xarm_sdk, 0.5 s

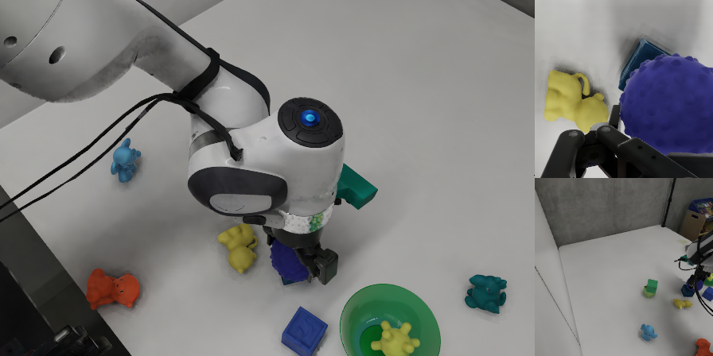R 535 -50 90, -3 -1 -100, -1 -100 1, 88. Camera 283 -246 831, 38 38 -84, 71 -70 0
arm.set_servo_cartesian([534.6, -50.1, 89.6, 179.5, 1.7, -0.8])
arm.set_gripper_position(850)

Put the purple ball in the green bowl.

arm.set_servo_cartesian([545.0, -51.5, 83.9, 180.2, 0.4, -0.2])
arm.set_gripper_position(847)
